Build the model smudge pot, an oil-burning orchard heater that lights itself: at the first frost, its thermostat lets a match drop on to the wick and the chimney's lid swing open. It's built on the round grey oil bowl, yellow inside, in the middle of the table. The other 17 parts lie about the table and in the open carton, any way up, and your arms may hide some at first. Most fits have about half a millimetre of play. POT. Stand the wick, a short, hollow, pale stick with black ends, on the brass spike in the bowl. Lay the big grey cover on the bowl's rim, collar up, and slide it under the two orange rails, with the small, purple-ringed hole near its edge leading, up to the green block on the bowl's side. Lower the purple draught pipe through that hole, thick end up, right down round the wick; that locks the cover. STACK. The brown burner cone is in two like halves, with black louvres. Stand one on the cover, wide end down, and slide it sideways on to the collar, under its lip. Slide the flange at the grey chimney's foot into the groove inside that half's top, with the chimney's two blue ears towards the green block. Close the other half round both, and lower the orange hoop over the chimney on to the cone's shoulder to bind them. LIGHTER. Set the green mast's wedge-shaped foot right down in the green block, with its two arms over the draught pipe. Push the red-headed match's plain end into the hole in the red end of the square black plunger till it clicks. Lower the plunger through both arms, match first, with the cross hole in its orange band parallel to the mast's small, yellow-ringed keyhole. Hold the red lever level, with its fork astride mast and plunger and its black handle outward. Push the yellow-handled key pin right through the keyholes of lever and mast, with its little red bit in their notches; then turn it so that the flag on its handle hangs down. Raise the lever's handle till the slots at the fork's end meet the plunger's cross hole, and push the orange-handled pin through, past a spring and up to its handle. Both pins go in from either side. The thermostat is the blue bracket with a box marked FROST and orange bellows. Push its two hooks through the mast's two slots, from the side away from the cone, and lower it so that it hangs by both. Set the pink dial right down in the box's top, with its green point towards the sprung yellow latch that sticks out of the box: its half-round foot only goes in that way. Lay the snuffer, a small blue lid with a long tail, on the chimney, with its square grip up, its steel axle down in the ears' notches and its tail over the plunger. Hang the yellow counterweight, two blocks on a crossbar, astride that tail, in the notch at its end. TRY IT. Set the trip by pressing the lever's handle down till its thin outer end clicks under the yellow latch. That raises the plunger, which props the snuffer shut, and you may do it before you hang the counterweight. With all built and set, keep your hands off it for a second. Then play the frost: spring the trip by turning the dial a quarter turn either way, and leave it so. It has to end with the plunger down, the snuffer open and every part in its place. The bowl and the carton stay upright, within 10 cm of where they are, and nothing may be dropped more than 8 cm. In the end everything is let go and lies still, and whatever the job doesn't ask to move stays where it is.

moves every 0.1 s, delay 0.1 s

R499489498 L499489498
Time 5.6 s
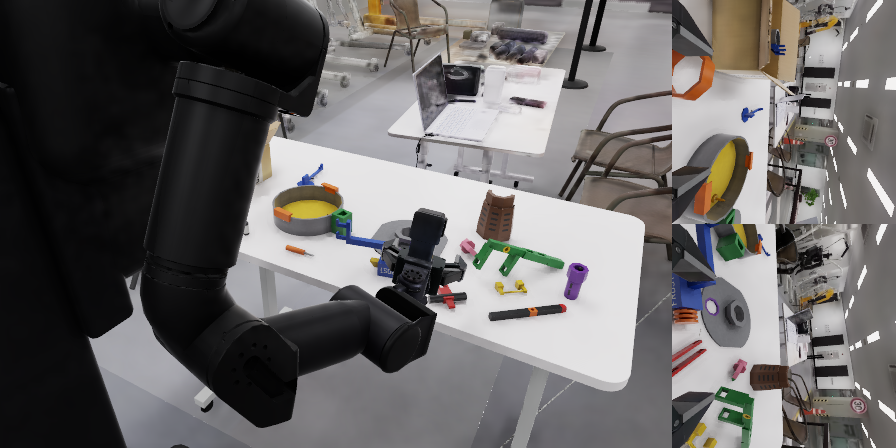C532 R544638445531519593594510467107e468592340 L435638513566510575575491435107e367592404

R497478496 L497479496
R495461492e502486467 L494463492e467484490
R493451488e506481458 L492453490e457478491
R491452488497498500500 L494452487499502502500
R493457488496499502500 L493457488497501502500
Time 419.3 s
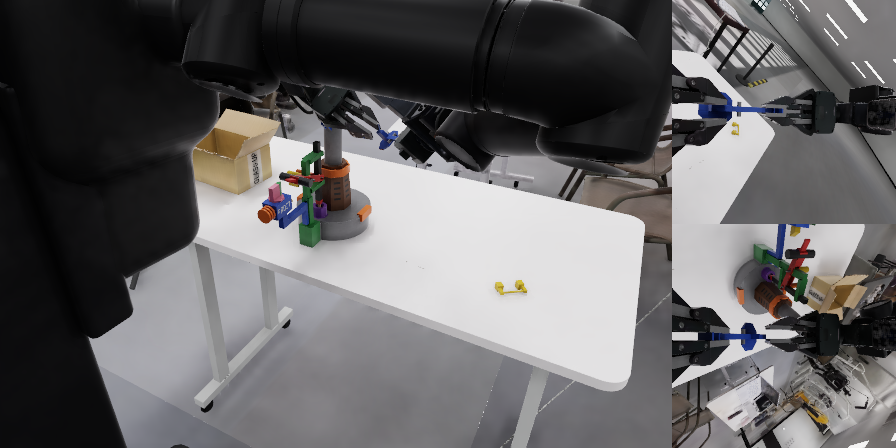C532 R531591463484545588563436544008e549531337 L520593480574532441436562454016e407543501

L493499504
L493499504
L495500502
L497501500
L498501499
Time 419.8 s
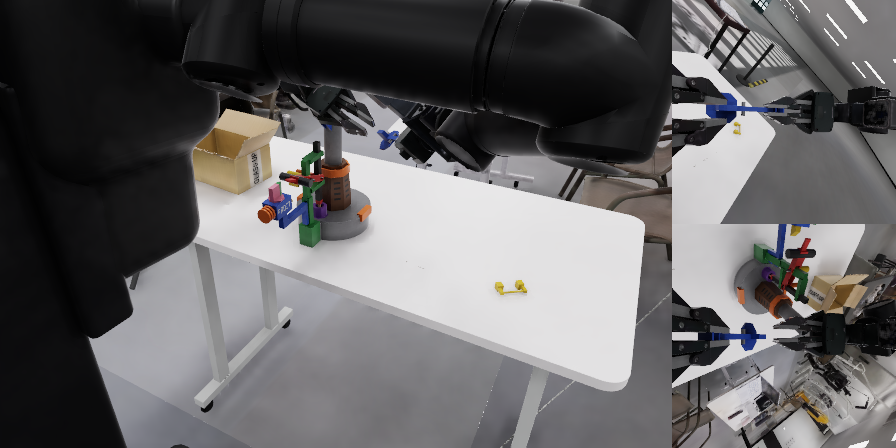C532 R531591463484545588563436544008e549531337 L518592482574532441436562455016e405542502

L499502500
L499502500
L499502500
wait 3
L497493506500497499500
L495485513500494498500
L491479524500490497500
L489478529500488496500
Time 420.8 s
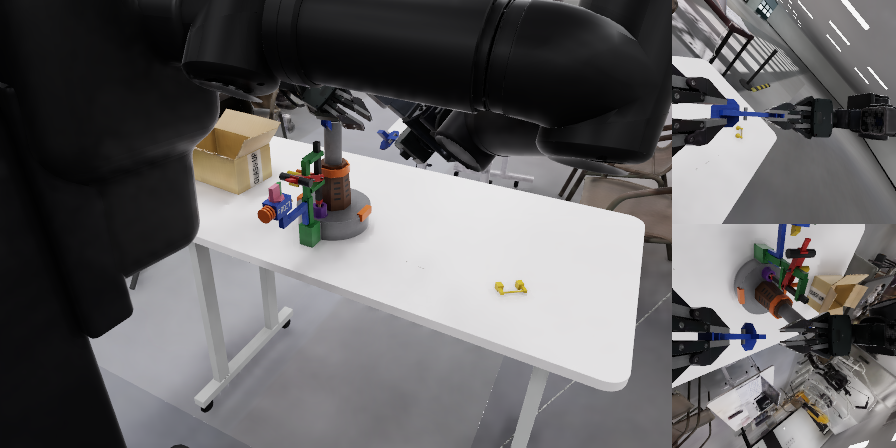C532 R531591463484545588563436544008e549531337 L516588487579530447441563449016e400540503

L490484522501490497500
L490491523501489497500
L488494528500485495500
R495497507502502503493 L485498535500482495500
R490493515505504505493 L485499534500483495500
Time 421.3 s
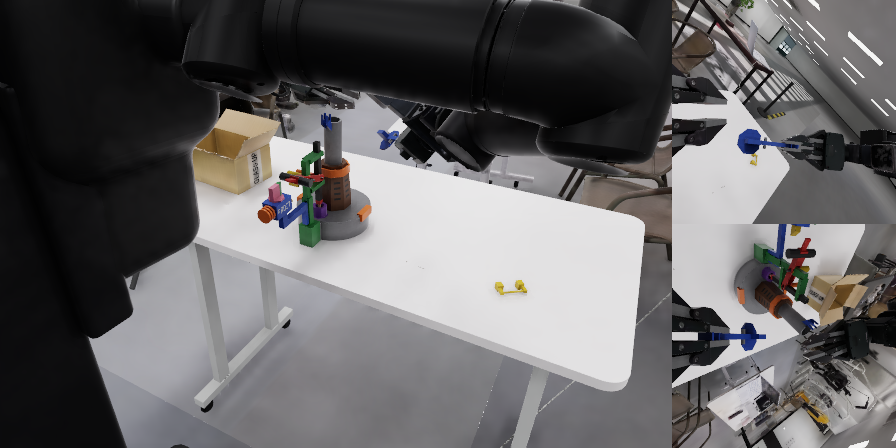C532 R531591464485544589565436542008e550532339 L510583501592524468461567437016e387536504

R482489523508505507493 L486499530500485496500
R478487526510506509493 L487501527500486496500
R480489522508504508493 L490501520500489497500
R480490523508505508493 L490502521500488497500
R480488526509507509493 L489501525500487496500
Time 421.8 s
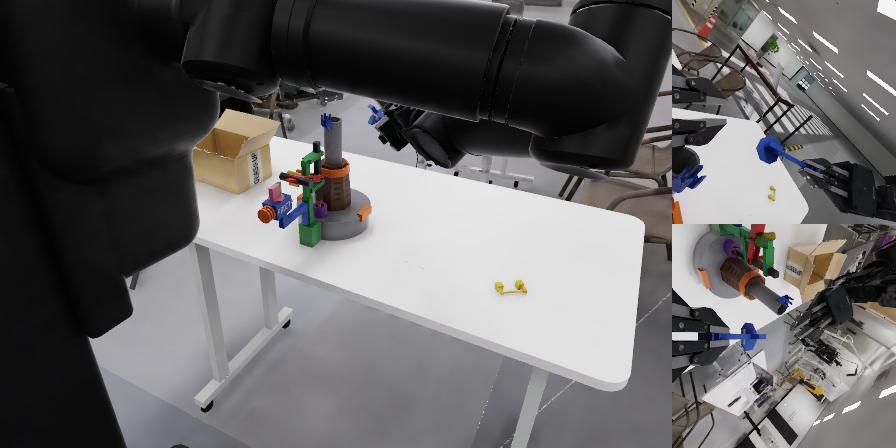C532 R524584476491527596576440524008e552537347 L505582515598517492483569430016e379537504

R480492521507504508493 L490502520500490497500
R480494520507506509493 L490509520500491498500
R479495522508510511493 L490516522500490497500
R476499518506510511493 L491528521500492498500
R479502513504509511493e492528521 L493534513500497499500
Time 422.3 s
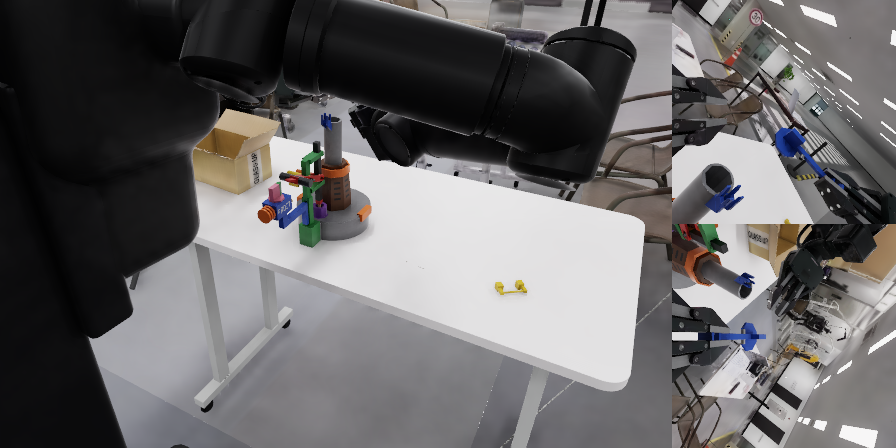C532 R516580487503513599588452504008e551547360 L500588527599512509498570428016e377541503

R483502510503507509493e491525516 L496532509
R484503509503508509493 L496533509
R485503510503509510493 L496535508
R482503510503508510493 L496537508
R480503511503510511493 L497533507
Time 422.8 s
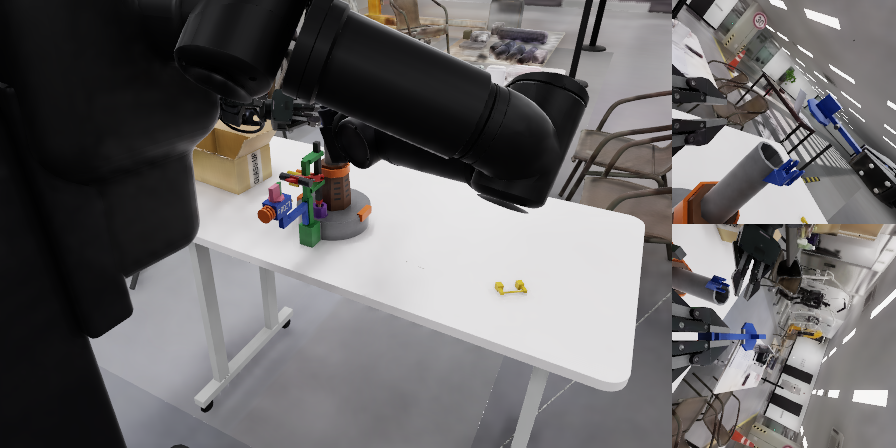C532 R509581493517509598593467486008e546559370 L498605531599511509499570428016e383550501

R478503511503512513493 L497529507
R474505507501512514493 L498517504
R473507503499513514493 L499507501
R473507499497513513493
R474507497497511512493
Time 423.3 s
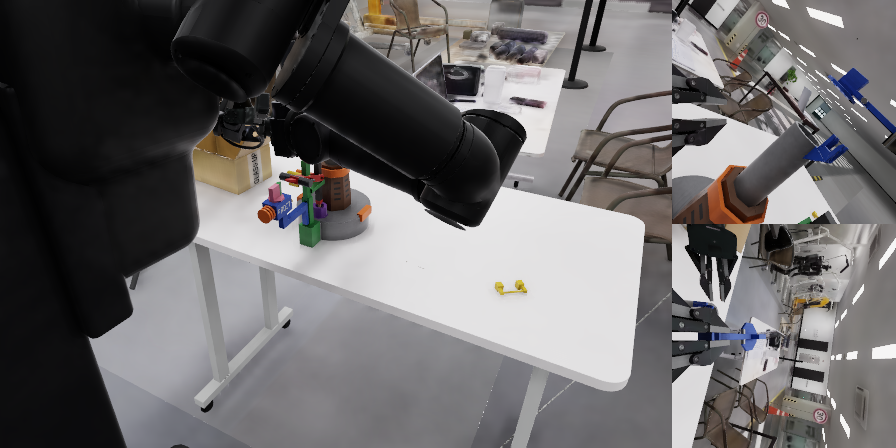C532 R498584495539515591592488463008e536571381 L497612533599512509499570428016e388557498

R482504498498507508493e474524506
R487507499499505506493e476522500
R491509498499506506493
R491510498498505505493
R492507498499504504493
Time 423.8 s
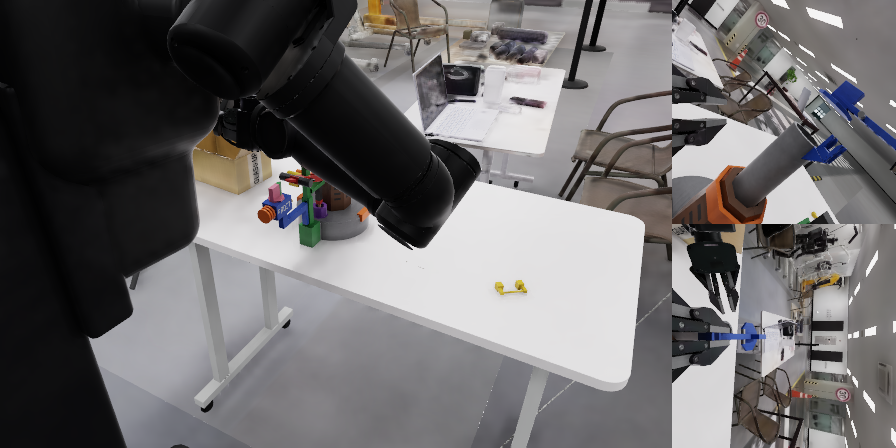C532 R492587494547522586588497453008e525581385 L497612533599511509499570428016e388557498

R495504499500502503493e483514494
R496505499e483514490
R498508498499502502493
R497509499
R498507499
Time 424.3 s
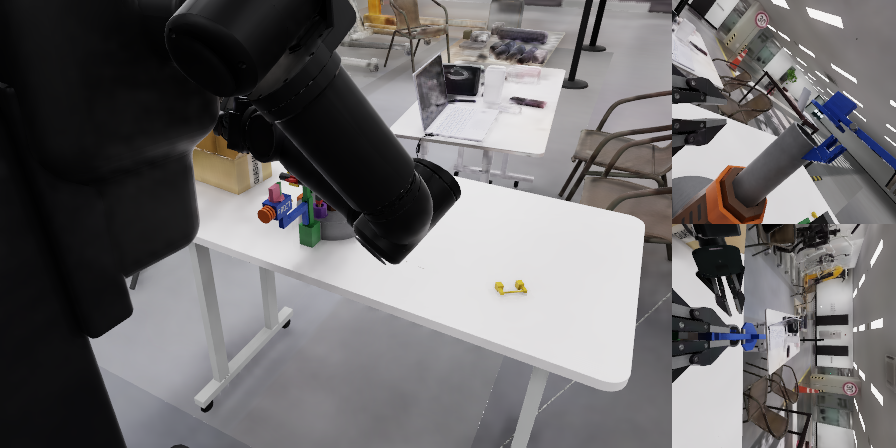C532 R491590494549524584587499450008e519586383 L497612533599511509499570428016e388557498

R498504499e491507493
R498502499e491507494
hold
hold
hold
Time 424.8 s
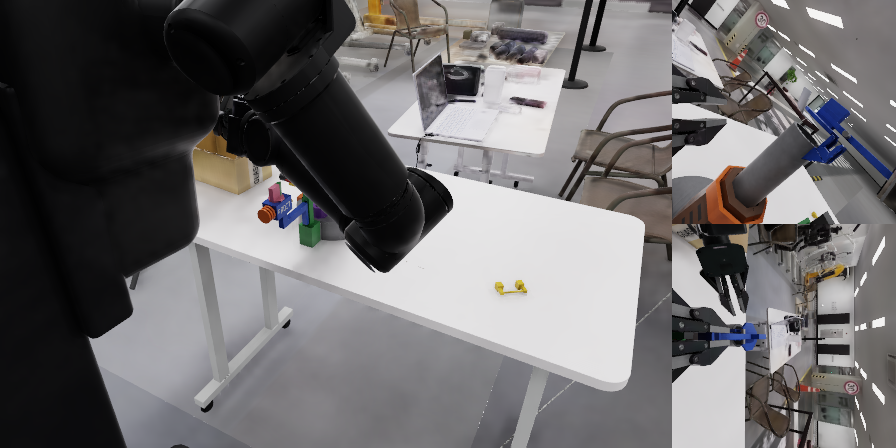C532 R491591494549524584587499450008e517587382 L497612533599511509499570428016e388557498

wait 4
R500501501501501500493
R499502502502502499493
R499504502
R499503500e494504497
Re496503496
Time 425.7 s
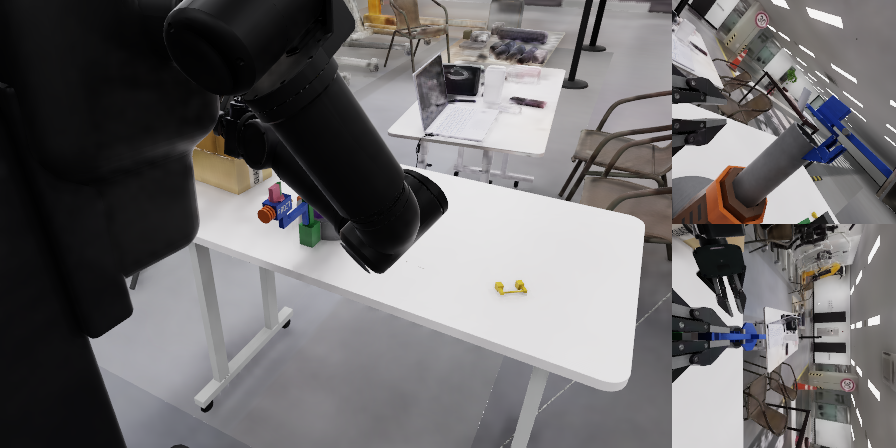C532 R490591495550522584586499449008e516588382 L497612533599511509499570428016e388557498

hold
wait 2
R500502500
R500504500
R500505500
R499506500e491506494
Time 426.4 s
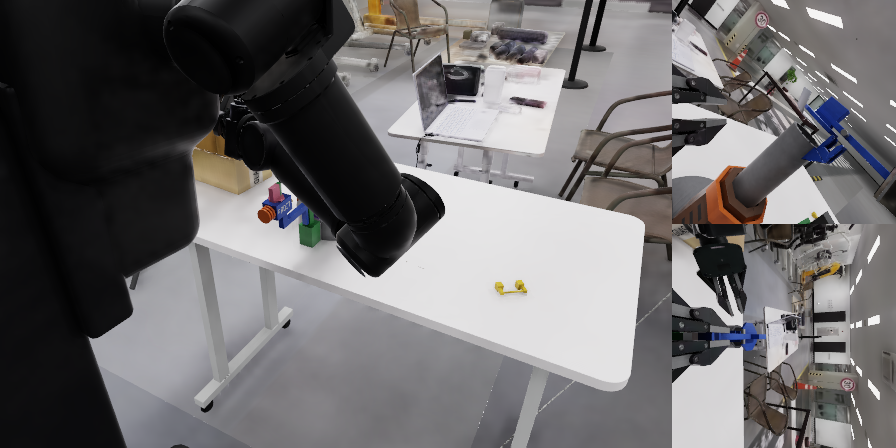C532 R490592495550522584586499449008e514589381 L497612533599511509499570428016e388557498

R500505500e489507493
R500507499
R502505499
R502504499
R501504500
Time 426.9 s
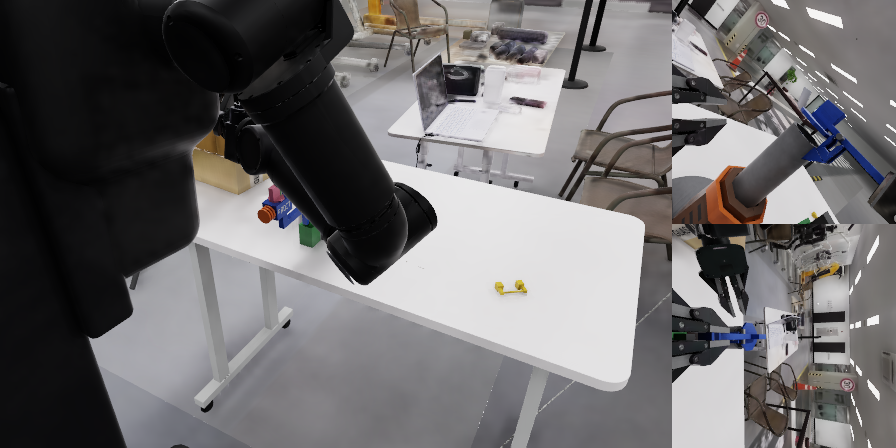C532 R490593495550522584586500449008e512591380 L497612533599511509499570428016e388557498

R499504501e492504496
R500504500e491505495
R501505498
R501507498
R501508499
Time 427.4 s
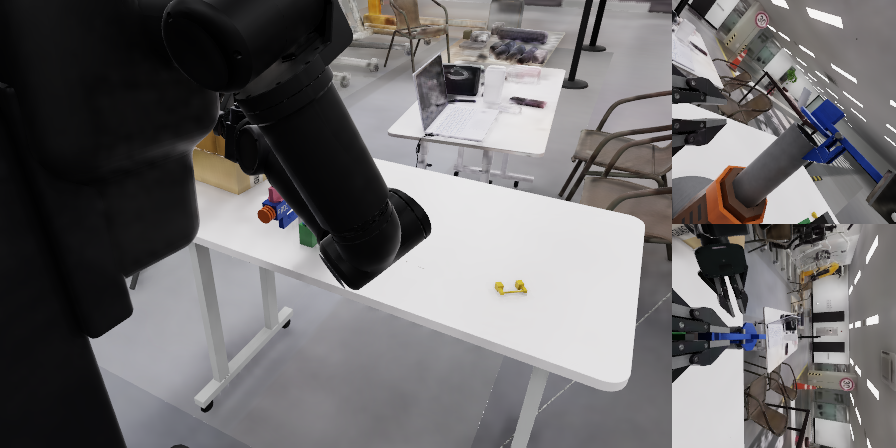C532 R490593495550521584586500449008e510591379 L497612533599511509499570428016e388557498

R501510499
R501512498
R500512498
R500511498
R500511498
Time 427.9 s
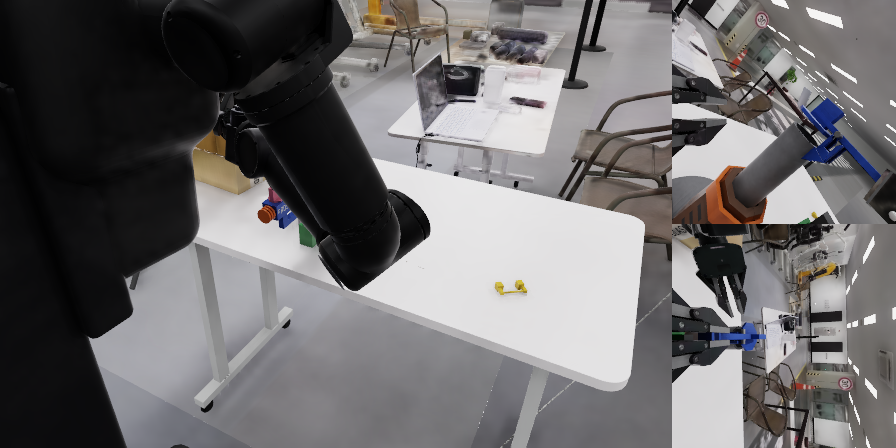C532 R490593495550520584586501448008e510592378 L497612533599511509499570428016e388557498

R500511498
R500511498
R500511498
R500511498
R500511498
R500511498
R500510498
R500510498
R500510498
R500510498
R500507497497500500493
R501504497497500500493
R501501498497499500493
R501498498497499500493
R502498499
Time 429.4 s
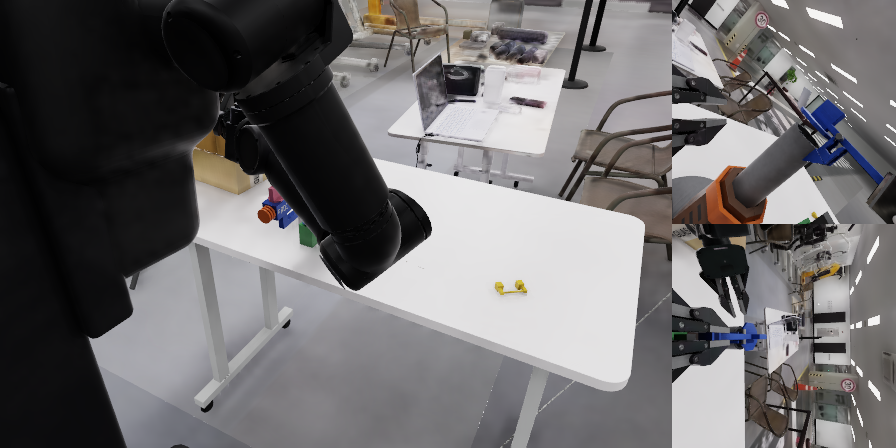C532 R490593494549523584586500449008e510592378 L497612533599511509499570428016e388557498

Re497502498
R502500500e497502498
hold
hold
hold
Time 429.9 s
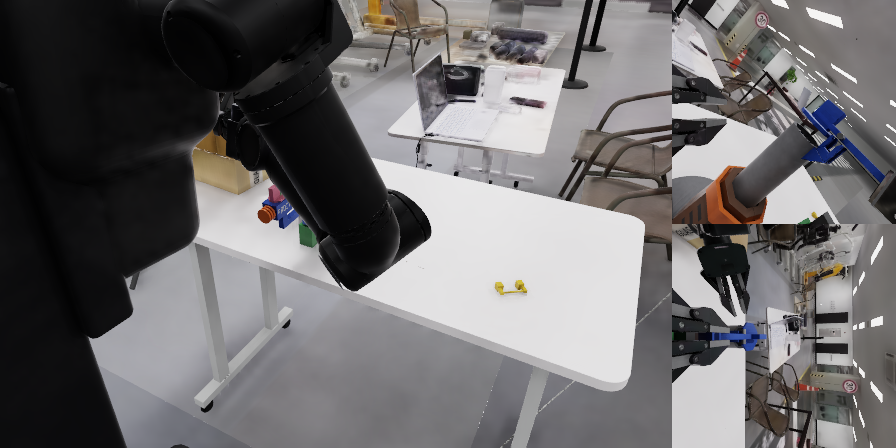C532 R490593494550523584586499449008e510592378 L497612533599511509499570428016e388557498

R500502499
R500502499
R500503500
R500504500
R500506500
R500506500
R501506500
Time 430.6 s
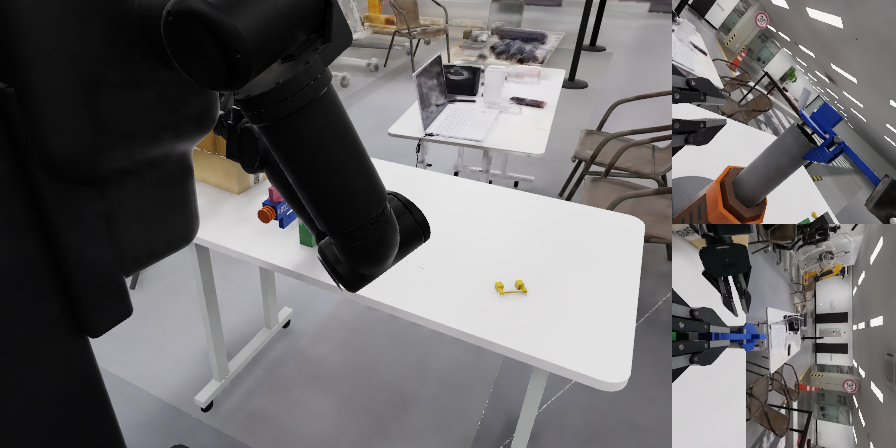C532 R490594494550523584586499449008e509592378 L497612533599511509499570428016e388557498

R501506499
R500506499e495503496
R500506499e495503496
R501505500
R501502500
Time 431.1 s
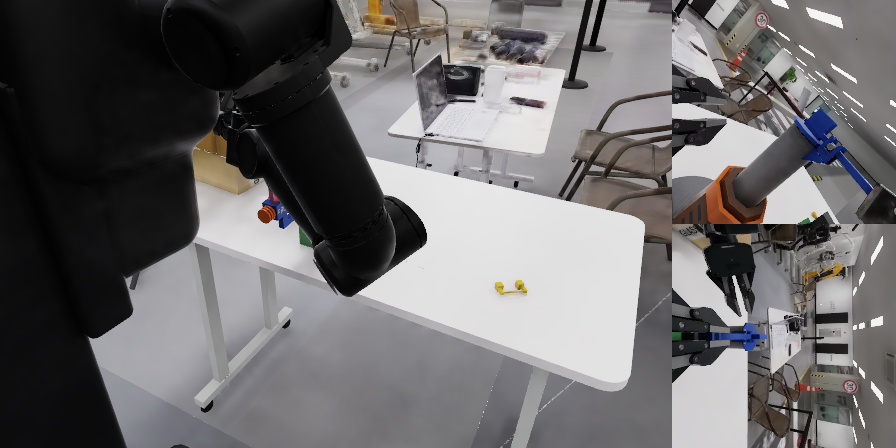C532 R490596494549523584586499449008e508593376 L497612533599511509499570428016e388557498

hold
hold
R501501500500500500514
R501501500500500500509
R500501500500500500507
hold
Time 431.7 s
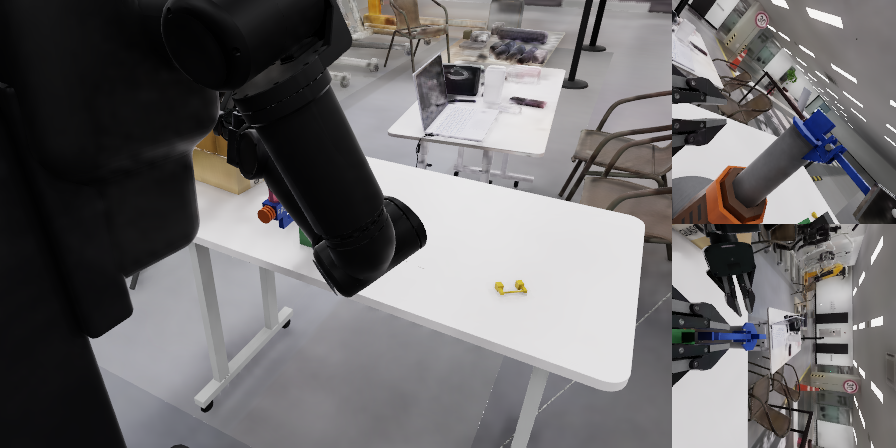C532 R490596494549523584586499449016e508593376 L497612533599511509499570428016e387556499

hold
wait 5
R497498495 L490496504501499503516
R494497489 L480492507502499506516
R494495485 L471488511502500508511
R495494483 L469486511502501508500
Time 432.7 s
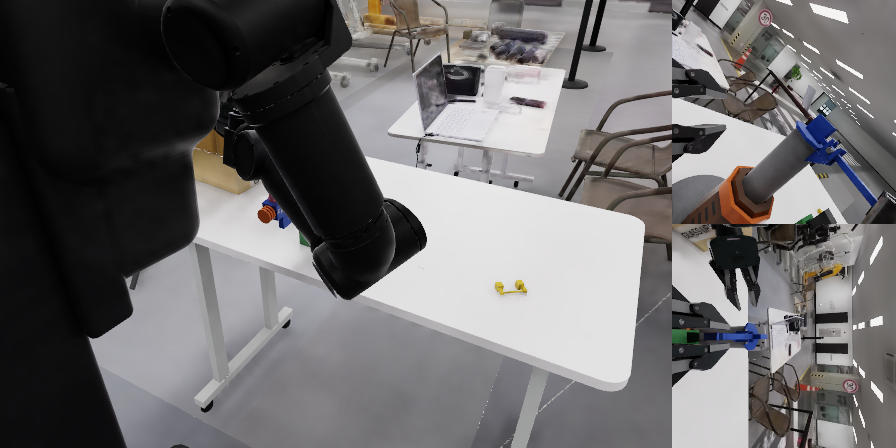C532 R488595491549523584586500449016e508593374 L490610535598518510494571429031e381551500

R496493483 L467485513503500508500
R497496489e494503489 L479490508502500506500
R506495488499500500500e498502485 L479490507502500506500
R514492485498500501500 L473489507502501507500
R519489483498499501500 L466486513503500508500
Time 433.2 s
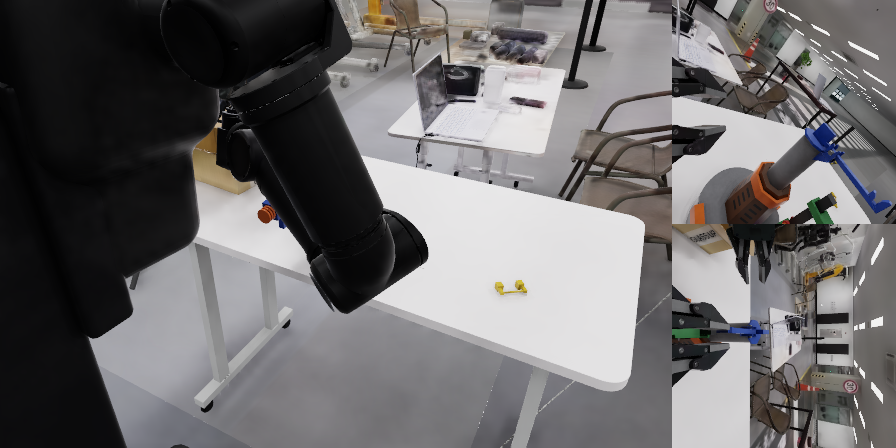C532 R490592483548525584587499450016e509593367 L475604540594532511483572433032e367540500

R513492489 L479490509502499505500
R518495488496498501500e508496483 L480490508502500505500
R525498484493496503500e514492477 L473490508502501508500
R535495480494497503500 L466486514503499509500
R524496487496499501500 L479489508502499505500
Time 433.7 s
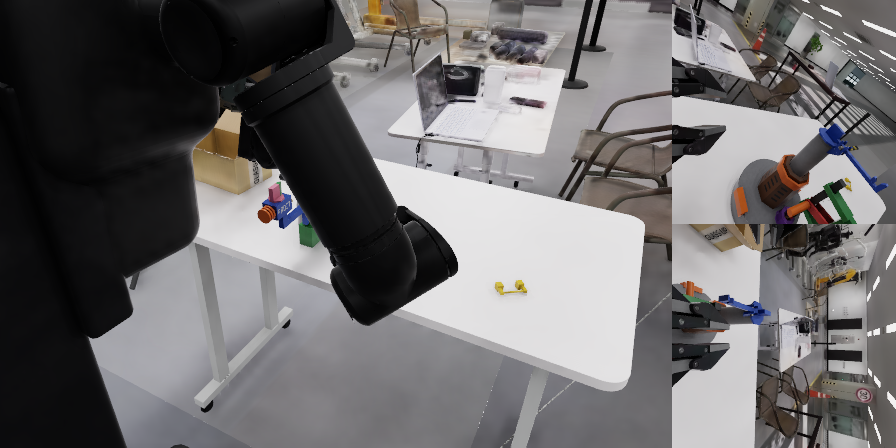C532 R499590477543534584589499455016e516589359 L463600545590542512475572435032e357534497

R523498488496499501500 L480489508502500505500
R526501484494497503500 L473490508502501508500
R535501481494497502500 L466486514503499508500
R524499488497498500500 L479490508502499505500
R523502487498499499500 L480490508501500505500
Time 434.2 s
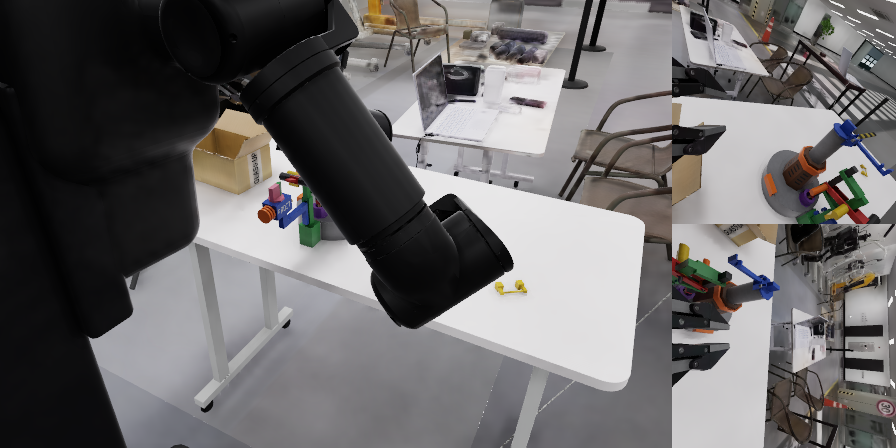C532 R512591470538542582591498459016e526580349 L451595550585551515468571438032e347529493

R525506484 L473489508502501508500
R533508481498500500500e512476469 L467485513503499508500
R521507486e505485480 L480488509502499504500
R515505490 L480489509502500505500
R513505491 L473489509502501508500
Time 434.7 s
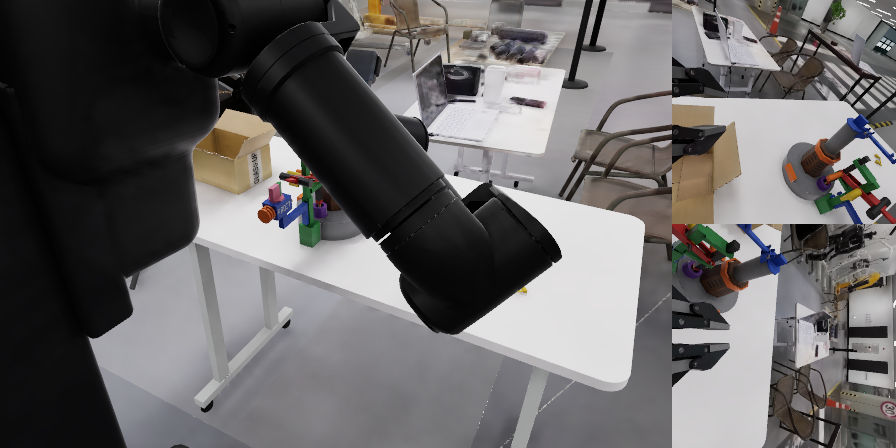C532 R522593464536544582592499460016e530572339 L438591553577561515458568440032e341528488

R517505490 L467484514503499508500
R511504493 L480488509502499504500
R505502497 L479489510502500505500
L472489510503501508500
L467484514504499508500
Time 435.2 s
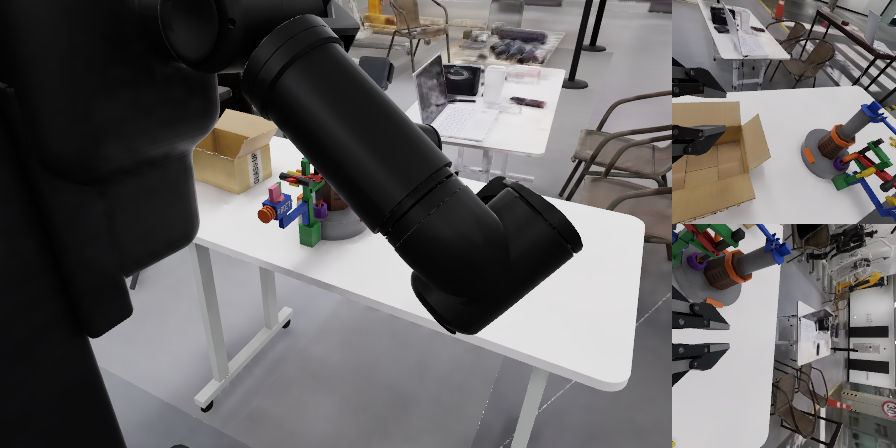C532 R526595461537544582592499460016e532568335 L425586558569570517449564443032e337527485

L480489508502499504500
L482489501500501505500
L477489495499503510500
L488488484498504508500
L504492471495506505500
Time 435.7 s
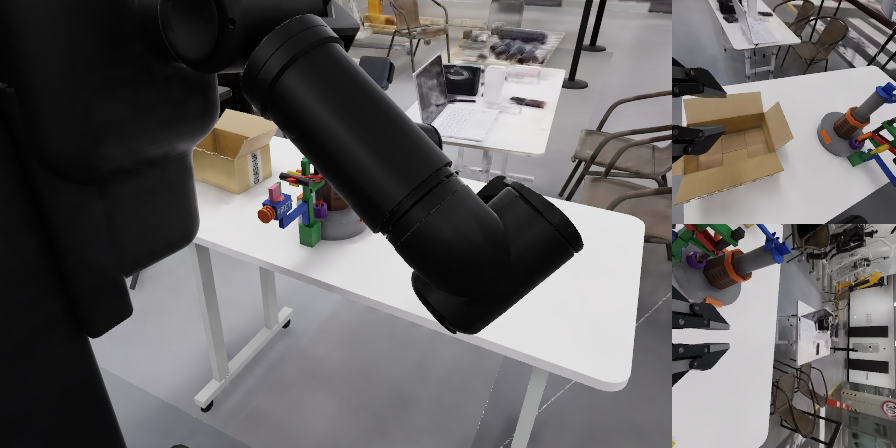C532 R526595461537544582592498460016e532568335 L414581557559579515439556444032e334527482

L509497471494506503500
L510498472494505503500
L511499468494505503500
L513498464494507503500
L508499477496504502500
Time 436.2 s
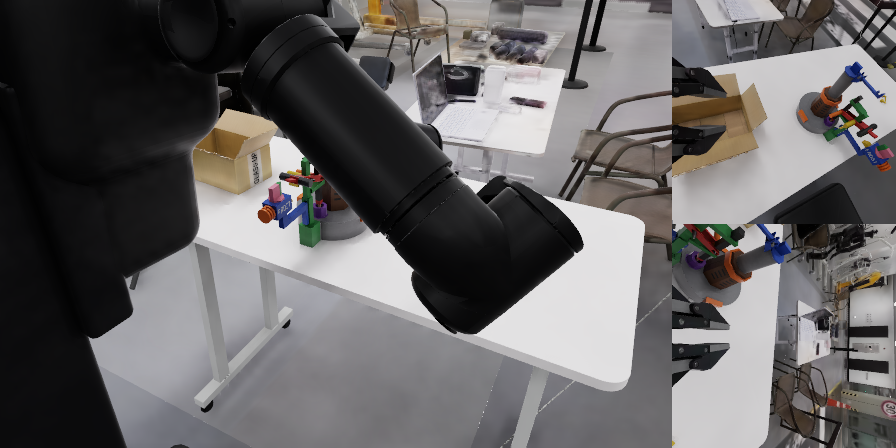C532 R526595461537544582592498460016e532568335 L419580540555584500430546445032e332527480

L509499477495504502500
L510500470493505503500
L513500465493506503500
L509500477496504502500
L508500477496505502500
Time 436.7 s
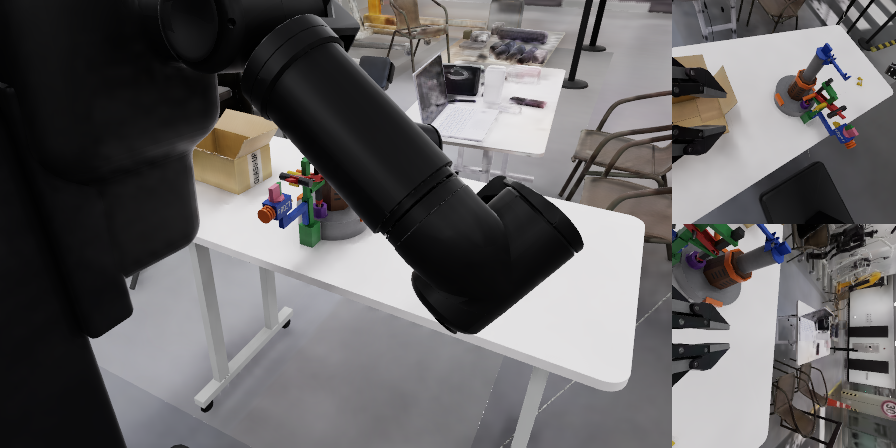C532 R526595461537544582592498460016e532568335 L424580527551585488424538447032e332527479

L510500470494505503500
L513500464493506504500
L509500476496505502500
L511502478497506502500
L514504472496508504500
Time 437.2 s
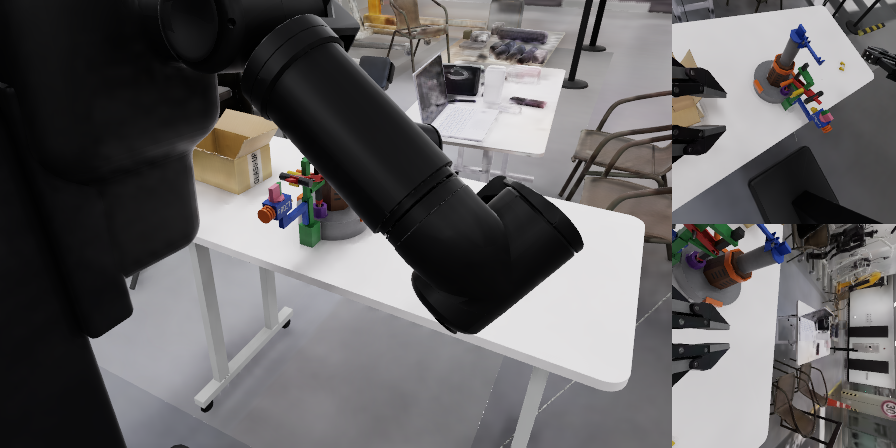C532 R526595461537544582592498460016e532568335 L428580514546586477419530450032e333526481

L515504469496508504500
L519509474500510504500
L524513477504513505500
L518511483504511504500
L519511485504511504500
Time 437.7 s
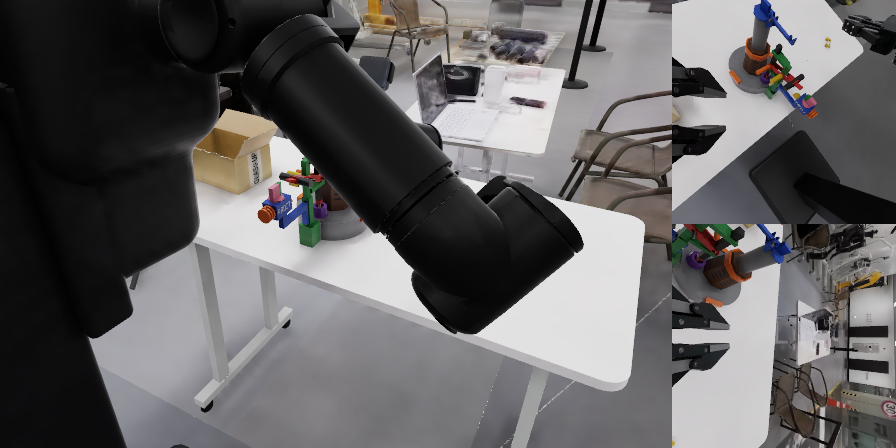C532 R526595461537544582592498460016e532568335 L438583502535590472409525466032e341523488

L524515484506513504500e529483521
L519512486505511503500e525484517
L518510487506512504500
L524513486508514504500
L519511487505511503500
